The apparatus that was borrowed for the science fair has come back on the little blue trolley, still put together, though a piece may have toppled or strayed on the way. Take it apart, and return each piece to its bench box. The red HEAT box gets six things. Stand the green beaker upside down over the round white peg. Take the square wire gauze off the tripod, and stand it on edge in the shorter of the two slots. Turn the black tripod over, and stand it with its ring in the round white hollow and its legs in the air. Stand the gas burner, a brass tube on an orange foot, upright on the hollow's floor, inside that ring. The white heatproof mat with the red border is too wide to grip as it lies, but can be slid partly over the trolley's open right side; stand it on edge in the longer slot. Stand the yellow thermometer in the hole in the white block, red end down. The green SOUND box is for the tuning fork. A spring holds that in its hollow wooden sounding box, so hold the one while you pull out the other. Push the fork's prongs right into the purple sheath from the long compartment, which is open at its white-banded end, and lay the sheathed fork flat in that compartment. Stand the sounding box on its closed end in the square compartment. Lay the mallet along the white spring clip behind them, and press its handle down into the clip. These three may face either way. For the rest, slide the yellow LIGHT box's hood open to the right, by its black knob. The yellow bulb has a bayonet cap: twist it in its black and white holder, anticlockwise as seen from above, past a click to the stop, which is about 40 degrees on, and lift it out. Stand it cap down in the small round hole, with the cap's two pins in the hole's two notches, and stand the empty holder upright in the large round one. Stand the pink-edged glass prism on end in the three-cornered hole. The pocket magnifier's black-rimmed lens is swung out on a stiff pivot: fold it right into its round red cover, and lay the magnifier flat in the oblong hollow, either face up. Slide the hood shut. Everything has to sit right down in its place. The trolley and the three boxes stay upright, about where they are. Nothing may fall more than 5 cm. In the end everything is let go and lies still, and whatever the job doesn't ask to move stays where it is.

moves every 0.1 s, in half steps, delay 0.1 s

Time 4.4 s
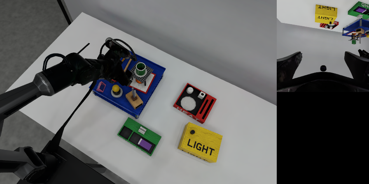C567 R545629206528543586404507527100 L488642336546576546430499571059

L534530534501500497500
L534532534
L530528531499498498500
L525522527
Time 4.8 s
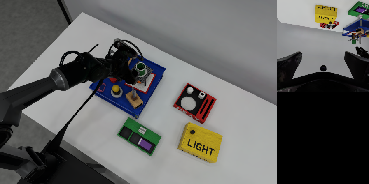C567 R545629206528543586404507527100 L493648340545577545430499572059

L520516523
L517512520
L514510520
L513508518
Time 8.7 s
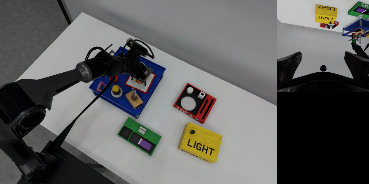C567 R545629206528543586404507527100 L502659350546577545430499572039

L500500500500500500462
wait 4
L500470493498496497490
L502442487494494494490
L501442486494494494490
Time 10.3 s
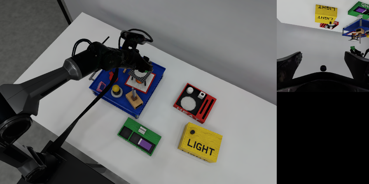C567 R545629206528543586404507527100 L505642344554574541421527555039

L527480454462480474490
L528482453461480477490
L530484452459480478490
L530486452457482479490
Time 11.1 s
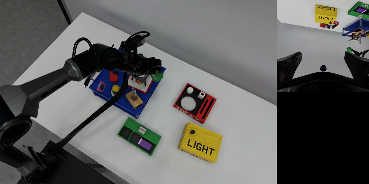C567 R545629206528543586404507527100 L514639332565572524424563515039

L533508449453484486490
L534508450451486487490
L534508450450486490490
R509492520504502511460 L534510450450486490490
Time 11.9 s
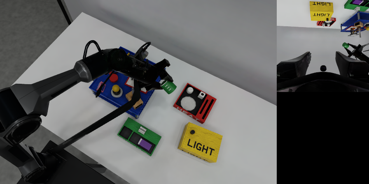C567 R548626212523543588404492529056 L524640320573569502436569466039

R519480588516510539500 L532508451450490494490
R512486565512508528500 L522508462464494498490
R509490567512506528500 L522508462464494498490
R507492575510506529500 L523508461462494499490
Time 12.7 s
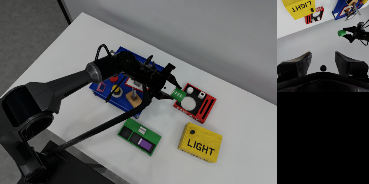C567 R550623236515540590417456533055 L532642312577562486446551433039

R498516568504508528500 L519510461463496501490
R494524573502508531500 L521510460461496500490
R494524566502506527500 L518510464466498501490
R495532563497508527500 L520512463462496502490
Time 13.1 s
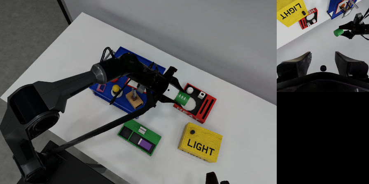C567 R550627247511542590428441536055 L535644309578559479451539422039

R495542563495508526500 L523512461460496503490
R496536553494508522500 L518510464464498502490
R496486544512504512500 L518514464464498502490
R495440540528500504500 L518514464463498503490
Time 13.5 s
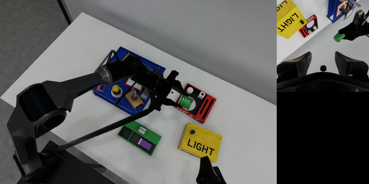C567 R549635256509548587438434543055 L538646306579555473454523414039

R496424537534498499500 L518514467464498502490
R496464549527500510500 L518518464463498503490
R496508560514502520500 L518522464459496505490
R495526559507502524500 L518518467464498505490
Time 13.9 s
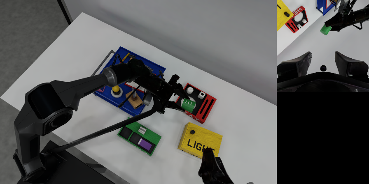C567 R549627262509535593441426533055 L541649303580551467458507409039

R495542559502502527500 L518524467462498506490
R498546559500504528500 L517530465462498506490
R497538555501504525500 L513528467465500507490
R500540556502504527500 L511536468466500508490
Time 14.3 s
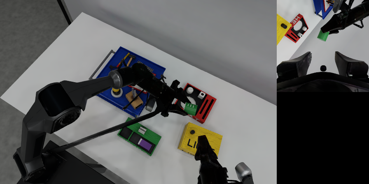C567 R549637271505539592455419537055 L543654301580547462463489408039

R502544559503506529500 L511544468467500510490
R502538552503504526500 L509538472472500507490
R506536545504504523500 L505522474480502505490
R509534539505504520500 L503504477487504501490
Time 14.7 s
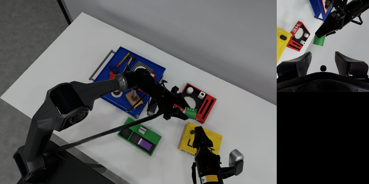C567 R549646279503540591470413539055 L545661299579545458467474409039

R508532537505504520500 L501494478491506501490
R506526531503504517500 L500494479493506500490
R505514525504502511500 L500494479493506500490
R507510519503502510500 L500496479495506499490
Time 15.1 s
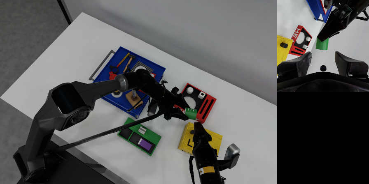C567 R550652283501540591481410540055 L545662299579544457467472410039

R506510518504502507500 L499498482496504500490
R505512516504502507500 L498500489
R506510515504502507500 L500502496
R506510515502502508500 L499502498
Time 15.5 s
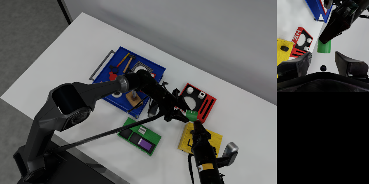C567 R550655285500540592485409540055 L546661297578543455465471411039

R506508515502502508500
R505506513
R504502511
R502498508
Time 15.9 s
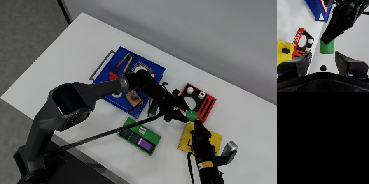C567 R551657287500540591490409540055 L546661296578543455465470411039

R502496508
R501496506
R503496505
R503496505
R503496505
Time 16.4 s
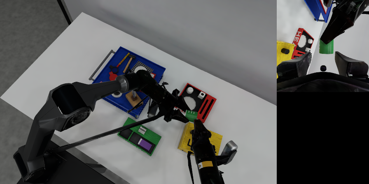C567 R551657287500540592490409540055 L545661296578543455465470411039

R502498503
hold
hold
hold
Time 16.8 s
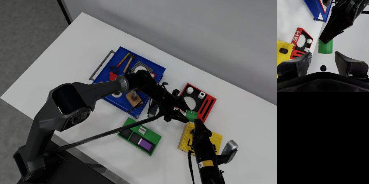C567 R551657288500539592490409539055 L545661296578543455465470411039

R501500518502502503500
R504502530505502504500
R504502535506502506500
R502500527505500504500
R499502522
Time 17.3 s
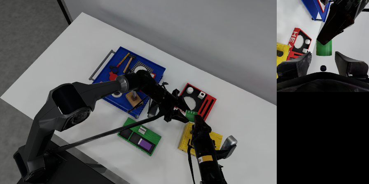C567 R552657292499537593491408537055 L545661296578543455465470411039

R498502520
R497504518
R494504517
R493506516
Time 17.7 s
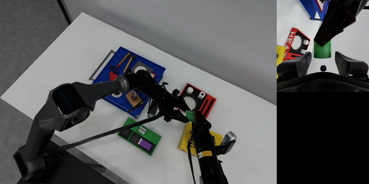C567 R552658295499536593492407536055 L545661296578543455465470411039

R498506508
R504504502
hold
hold
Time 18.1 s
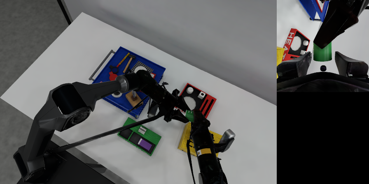C567 R552658297499536593492407536055 L545661296578543455465470411039

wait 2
R500502500500502500460
R500500500500502500460
R500502500500500500461
R500500500500500500462
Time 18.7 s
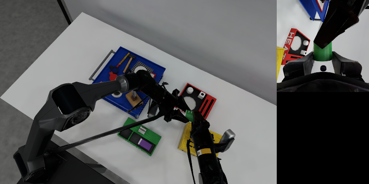C567 R552659297499537593492407536039 L545661296578543455465470411039

R500500500500500500462
R500500500500500500462
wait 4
L498500501500500500514
L498500501500500500512
L500500500500500500509
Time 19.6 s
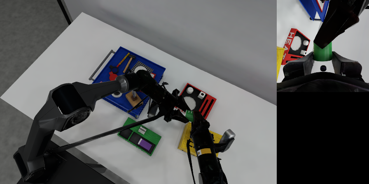C567 R552659297499537593492407536039 L545661296578543455465470411045

hold
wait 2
L476488514504502500500
L453478530509502499500
L456476528509502499500
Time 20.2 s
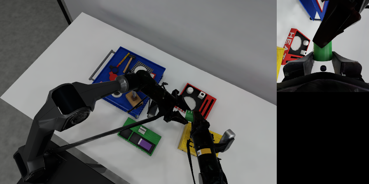C567 R552659297499537593492407536039 L544661296577544455465470411050

L454458532520506495500
L449444532530510492500
L458450520528512493500
L467450515532512491540
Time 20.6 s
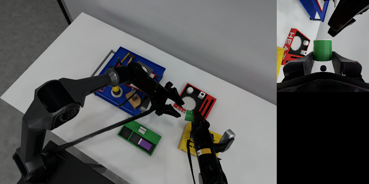C567 R552659297499537593492407536039 L537655302578547458463479409050

L473452513537512492540
R502500520501492490490 L474450515543514491532
R504502539501482481490 L474446520548514491513
R507504556501474469490 L474448520548516491500
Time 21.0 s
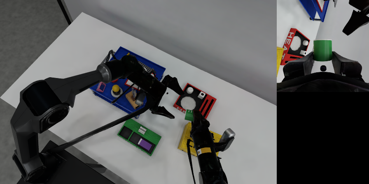C567 R552659299498536593490407536039 L533648303577551461456497410095

R507508560500470465490 L474450520549516492500
R509514559498468462490 L472454523551514491500
R511516558500468461490 L469454527552514493500
R514520556499470459490 L469458530553514495500
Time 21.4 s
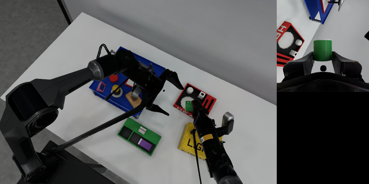C567 R554660309489536593468410531039 L529641305575557467448520417097

R515522554499472459490 L468464533552514498500
R515526554499472459490 L467466535554514497500
R517528553501472458490 L467466535555516498500
R520532553500474456490 L467470538553516499500
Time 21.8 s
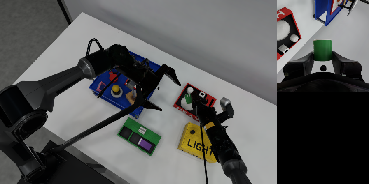C567 R556663319481538591445419522039 L524637307573563474441540430097

R521534552502474455490 L468472540554514501500
R520536551502476455490 L467476542554516501500
R520536551502476455490 L468478544553516504500
R522538550502478455490 L469482546554516506500
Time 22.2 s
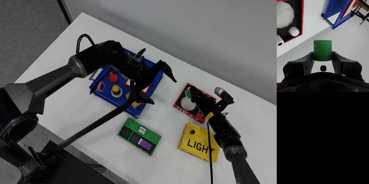C567 R558669328476541588425434511039 L519635311569570483433554449097

R521538548503478454490 L469484546552516507500
R523540547504480456490 L469486550553518508500
R523540547504482456490 L469490550552518509500
R522542545505482453490 L470494552551518512500
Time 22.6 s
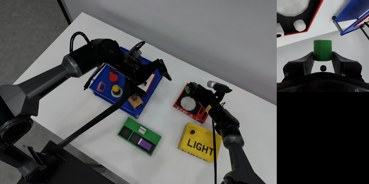C567 R560676337474545586412453497039 L514636316564577493425560470097

R522544545505482453490 L469496555549520513500
R520548539505484458490 L469500555549520516500
R517552534506488462490 L472502556549522516500
R512536521504494475490 L472508556546522519500
